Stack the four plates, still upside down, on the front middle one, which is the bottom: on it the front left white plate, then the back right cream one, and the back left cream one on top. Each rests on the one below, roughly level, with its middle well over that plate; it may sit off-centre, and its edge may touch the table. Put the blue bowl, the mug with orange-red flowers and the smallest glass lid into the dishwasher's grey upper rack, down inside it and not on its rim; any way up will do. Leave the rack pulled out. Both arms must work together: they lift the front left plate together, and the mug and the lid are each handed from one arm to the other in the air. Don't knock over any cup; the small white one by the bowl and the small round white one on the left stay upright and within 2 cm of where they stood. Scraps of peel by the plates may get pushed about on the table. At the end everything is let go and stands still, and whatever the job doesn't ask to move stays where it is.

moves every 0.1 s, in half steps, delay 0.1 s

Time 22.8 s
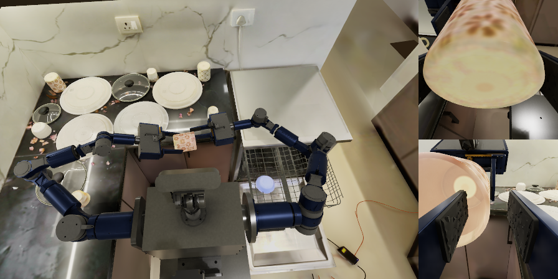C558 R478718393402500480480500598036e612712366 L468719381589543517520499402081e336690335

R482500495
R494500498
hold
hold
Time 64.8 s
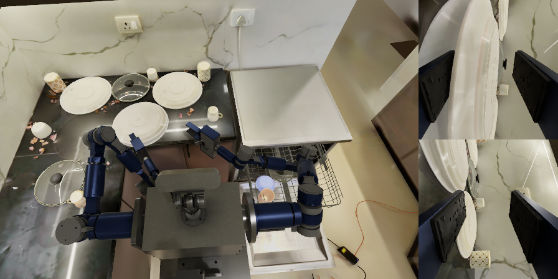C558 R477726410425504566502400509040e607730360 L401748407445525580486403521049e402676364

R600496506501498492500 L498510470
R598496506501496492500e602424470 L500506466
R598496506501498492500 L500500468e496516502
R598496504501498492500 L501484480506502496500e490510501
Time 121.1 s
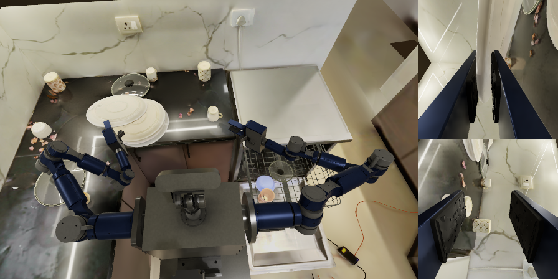C558 R525725411422513561490401509040e650696336 L376725415450496586501600505008e357688354

L602518472506496498492
L582526477506498500492
L561532482504498500492
L533538490502498498492
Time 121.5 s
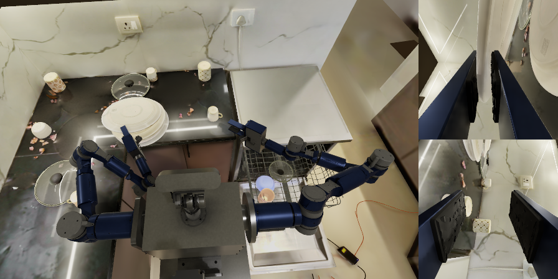C558 R525725411422513561490401509040e650696336 L395730410447492584500600510008e377700361

L512542497504500498492
L502536498
L502530498
L500516498
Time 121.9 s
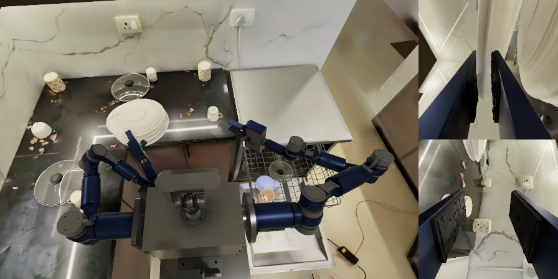C558 R525725411422513561490401509040e650696336 L398737409446490584502599513008e382707361

L500504500
hold
hold
L500492498496500500540
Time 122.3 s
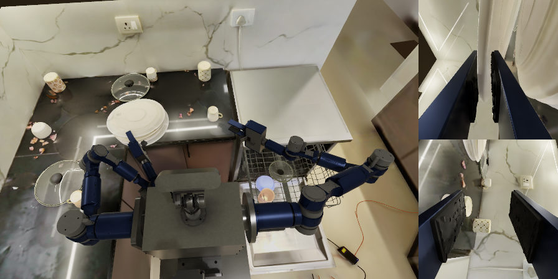C558 R525725411422513561490401509040e650696336 L398738409446490584502599513008e382708361

L500482498494500498540
L498484502479500489533
L496492506461502482512
L493500510455502477500
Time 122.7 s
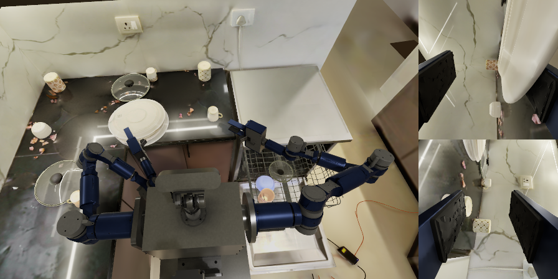C558 R525725411422513561490401509040e650696336 L398736409447504585507600500058e378703361

L493506510453500477500
L494510508457500477500
L496514506461500480500
L483518489479500489500
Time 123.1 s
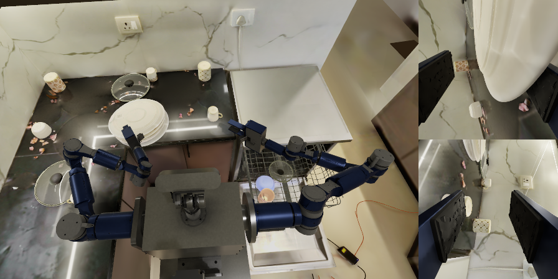C558 R525725411422513561490401509040e650696336 L397738411451541577523591466059e366692358

L471518476
L482520473
L494520472
L498518470
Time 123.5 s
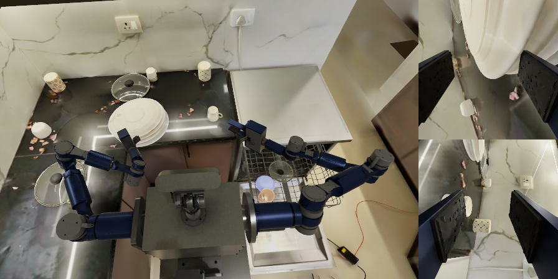C558 R525725411422513561490401509040e650696336 L393742406452546575526589461059e361692355

L498516466
L498508466
L500502468
L500490472
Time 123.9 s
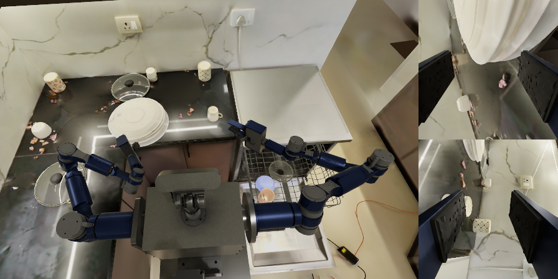C558 R525725411422513561490401509040e650696336 L392744399452546575526589462059e361696355

L500482472
L499488484
hold
hold
